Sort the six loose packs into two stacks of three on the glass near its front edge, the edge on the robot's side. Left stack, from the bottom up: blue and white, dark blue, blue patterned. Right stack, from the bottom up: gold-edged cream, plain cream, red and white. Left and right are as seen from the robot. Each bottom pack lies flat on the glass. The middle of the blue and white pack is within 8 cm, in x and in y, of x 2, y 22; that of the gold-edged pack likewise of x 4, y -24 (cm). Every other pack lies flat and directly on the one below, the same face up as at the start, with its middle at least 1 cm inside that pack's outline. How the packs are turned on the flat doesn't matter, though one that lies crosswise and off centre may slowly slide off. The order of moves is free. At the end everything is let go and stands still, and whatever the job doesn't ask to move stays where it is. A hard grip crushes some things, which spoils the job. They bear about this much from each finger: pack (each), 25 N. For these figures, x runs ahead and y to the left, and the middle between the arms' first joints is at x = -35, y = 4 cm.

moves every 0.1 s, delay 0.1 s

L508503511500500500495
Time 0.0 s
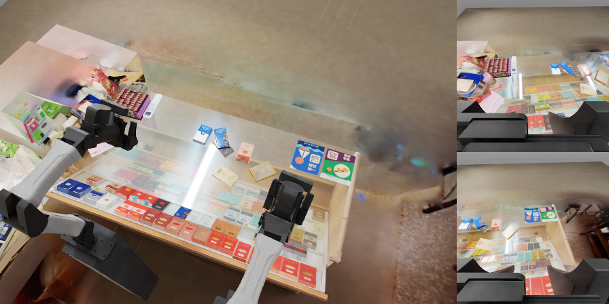C559 R545749350534566567589500455074 L409752416533569565590498456073

L516506522501500499495
L524510533501500499494
L529516537
L531518536
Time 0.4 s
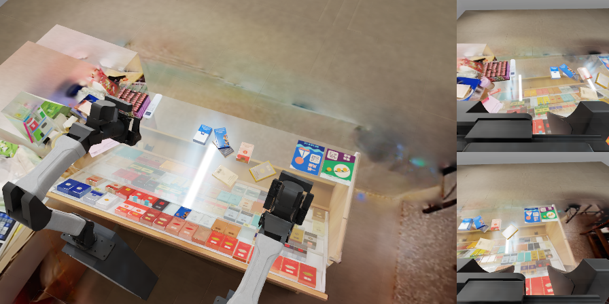C559 R545749350534566567589500455074 L413753422534568565589498455067

L531515536501498499500
L531514535502498498500
L532514535503497498500
L533517533502497498500
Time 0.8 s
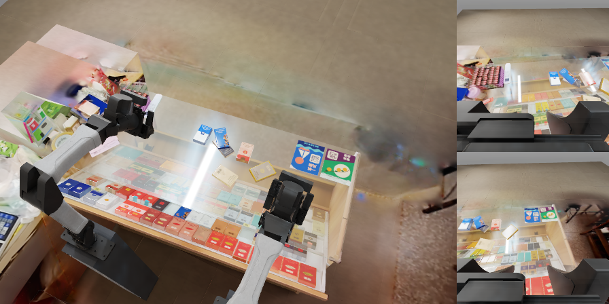C559 R545749350534566567589500455074 L422758432535568565589497455065

L534519532502497498500
L535520530502498498500
L534520529502497499500
L536521527502497499500
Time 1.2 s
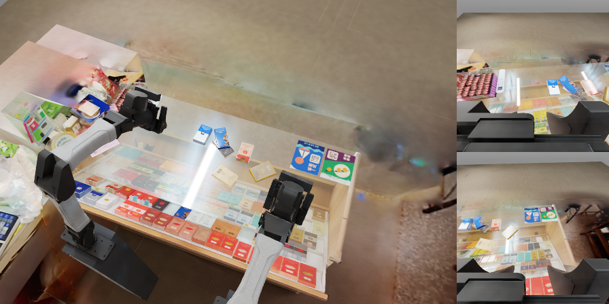C559 R545749350534566567589500455074 L434763442536565567589497455065

L537522526502497499500
L537524523501497498500
L537526521501497498500
L537527519501497499500
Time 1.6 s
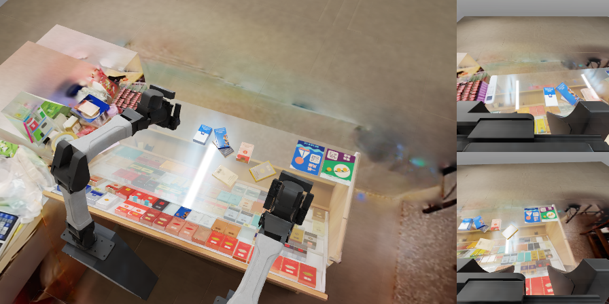C559 R546749350534566567589500455074 L446768449537563569590496456065

L538528518501497499500
L538530515
L538532514501497499500
L536534511500497499500
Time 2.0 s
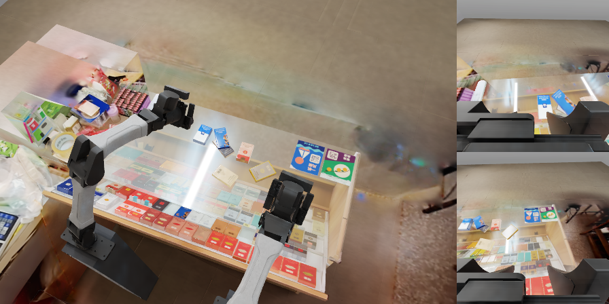C559 R546749350534566567589500455074 L457773453537561570590496456065

L535535509500497500500
L524529506499497500500
L519529504499497501500
L515528503499497501500
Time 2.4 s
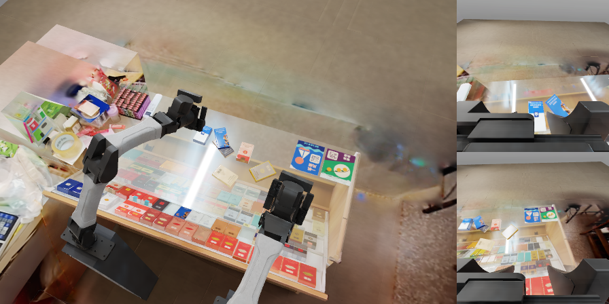C559 R546749350534566567589500455074 L468781455538560571590495456065

L515528504499497501500
L514529502499498502500
L510530499498498502500
L505528499497498503500
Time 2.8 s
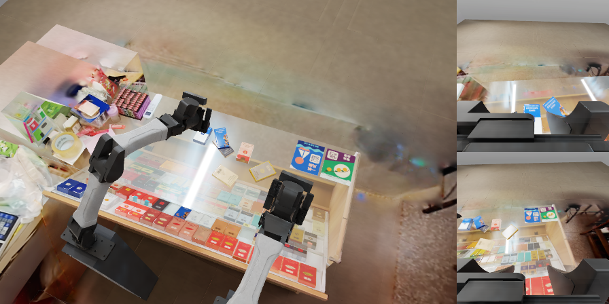C559 R546749350534566567589500455074 L472784457537559572590495457065

L502526499497498503500
L500526500497498503500
L500527499497498503500
L500528498496499503500
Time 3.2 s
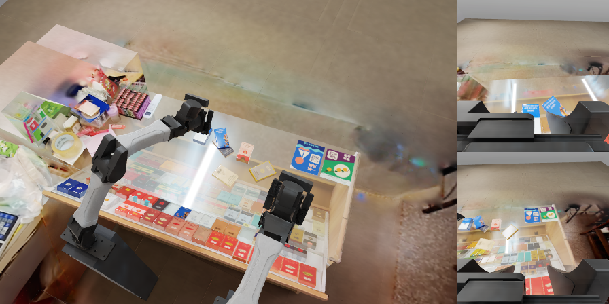C559 R546749350534566567589500455074 L473787457536560571591496458065

L500528498496499503500
L500525498497499503500
L500522498497499503500
L500519498497499502500
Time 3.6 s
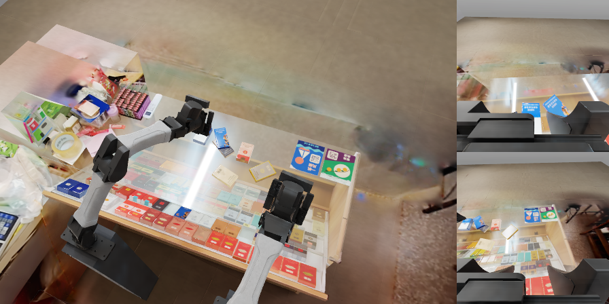C559 R546749350534566567589500455074 L472789457535561571591496458065

L500519498497499502500
L500519498497499502500
L500519498497499502500
L500518498498499503500
L500513498
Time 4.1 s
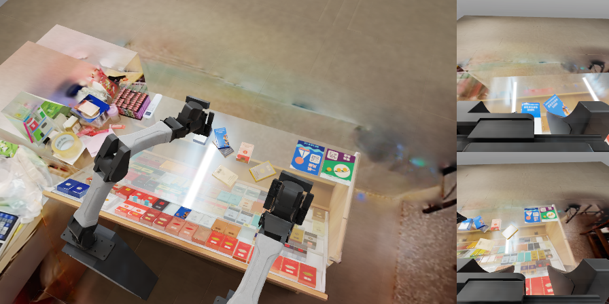C559 R546749350534566567589500455074 L472793457534563570591496459065

L500505498
hold
L499496500
L499496501
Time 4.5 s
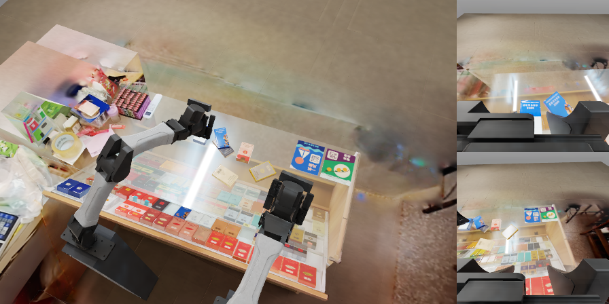C559 R546749350534566567589500455074 L473795456533564570591497459065

L499497500
L499496500
L499497500
L499497500
L499497500
L499497500
L499497500
L499502501499500500500
L499507501498499501500
L499515500497499502500
L498523499497500503500
L497531498496500504500
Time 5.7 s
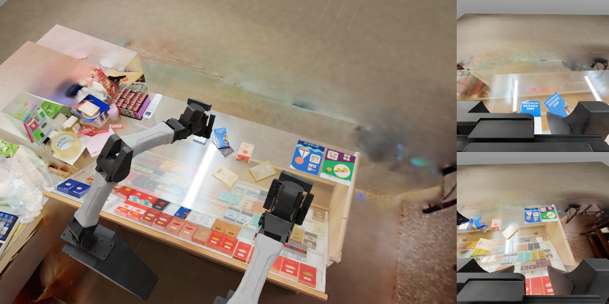C559 R546749350534566567589500455074 L473794456533563570591497459065

L495537497495500505500
L496535497495500504500
L496530497496500504500
L497524497496500503500
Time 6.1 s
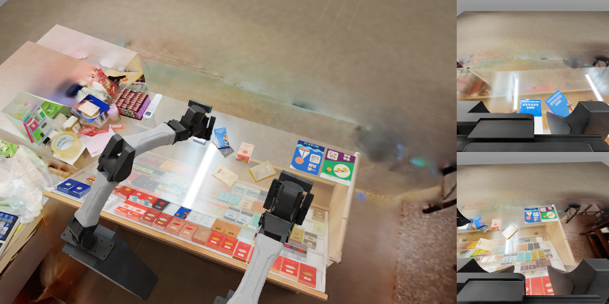C559 R546749350534566567589500455074 L473798456532565569591498459065

L497521498497500503500
L497521498497500503495
L497521498497500503495
L497521498497500502490
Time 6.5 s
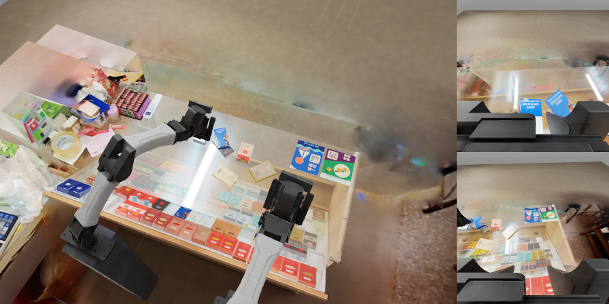C559 R546749350534566567589500455074 L473799456532565569591498459060

L497520498497500502490
L497518498497500502490
L498515497497500502496
L498514497498500502500
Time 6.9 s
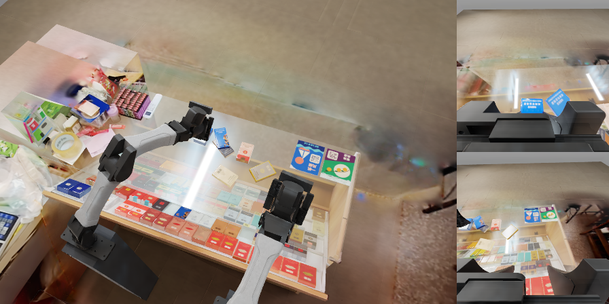C559 R546749350534566567589500455074 L472800456531566568591499460047

L498512497
L500491498500500499490
L501469500503500496495
L501448498506499493495
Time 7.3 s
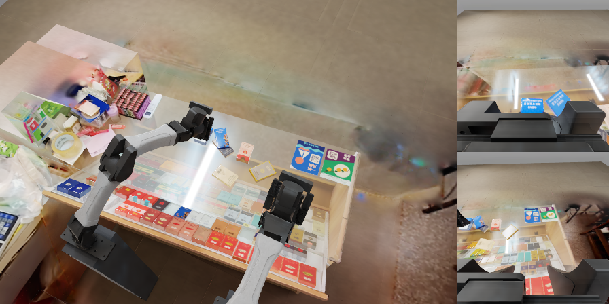C559 R546749350534566567589500455074 L473801456531565569592499460045

L501426497508498490495
L501427497508498491505
L496424489509491489500
L491428478509485488500
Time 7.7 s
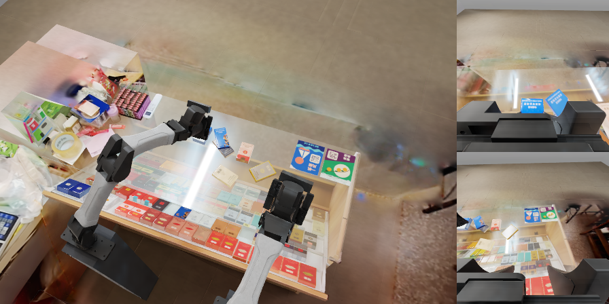C559 R546749350534566567589500455074 L472796455531565569592497461045

L485442467506480489500
L486451465506479489500
L483458468505478490500
L478465470505478491500
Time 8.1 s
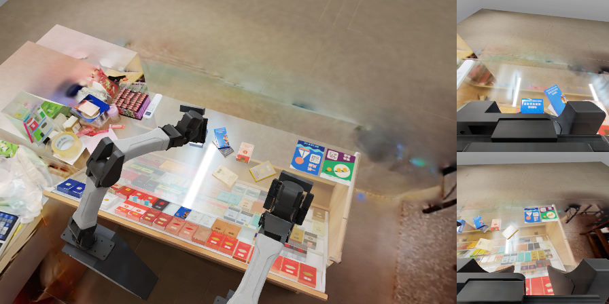C559 R546749350534566567589500455074 L468790444522564574597494476045

L474467471504478491500
L472467471504478491500
L472468471505479490500
L473469471505480490500
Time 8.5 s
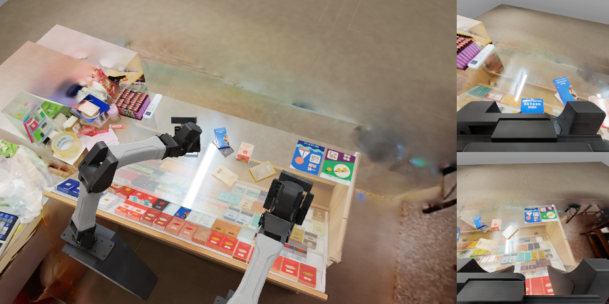C559 R546749350534566567589500455074 L460791433509565575600493495045

L473473471505481491500
L473476472505482492500
L473482474504484494500
L473487475503485495500
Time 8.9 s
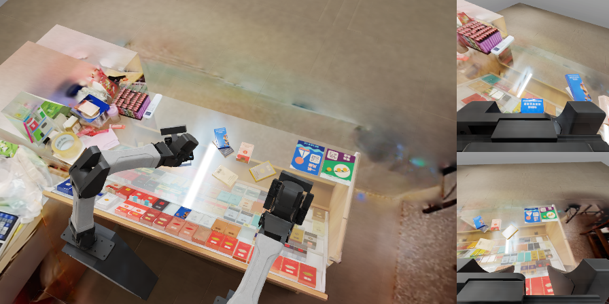C559 R546749350534566567589500455074 L452792423497566575599491511045

L482483484504489495500
L487487489504491496500
L491488493504493497500
L492491494504494497500
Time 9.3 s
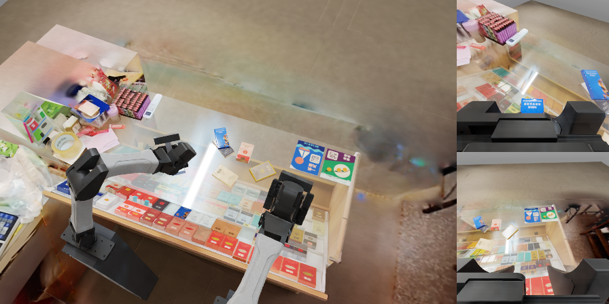C559 R546749350534566567589500455074 L445797417488567573597494522045

L494489496503496498500
L496492498503497499500
L499492500503498499500
L500495500503499499500
